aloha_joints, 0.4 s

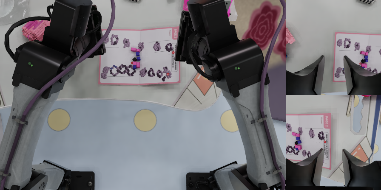R joints 23 89 117 -82 4 25, 293 -105 72, 57 16 -81, -1 -98 -20, 36. L joints -23 86 110 -73 -8 -25, 314 112 70, 66 -11 -75, 3 -98 17, 37. Camera -9 -9 865, 24 0 -97, 1 -100 0
[-0.394, 1.498, 1.924, -1.282, -0.147, -0.434, 0.42, 0.397, 1.548, 2.036, -1.435, 0.078, 0.443, 0.41]

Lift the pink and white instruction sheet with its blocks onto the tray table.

[-0.328, 1.435, 1.978, -1.338, -0.068, -0.403, 0.45, 0.331, 1.497, 2.112, -1.504, 0.011, 0.403, 0.45]
